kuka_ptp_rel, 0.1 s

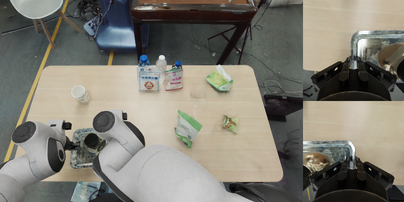R joints 30 14 15 -133 -8 149 0, 376 123 105, 3 2 -100, 10 -99 -2, 19. L joints 51 -13 -38 -166 -15 155 -24, 324 356 99, -1 2 -100, 11 -99 -2, 19. Camera 235 -34 895, 40 2 -92, 3 -100 -1

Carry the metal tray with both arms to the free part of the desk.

R: PTP_REL {A1 0.51, A2 1.75, A3 -0.25, A4 1.03, A5 -0.77, A6 0.70, A7 0.63}
R: GRIP(0.2)
L: PTP_REL {A1 2.23, A2 3.07, A3 0.07, A4 0.53, A5 5.85, A6 1.99, A7 -3.33}
L: GRIP(0.2)
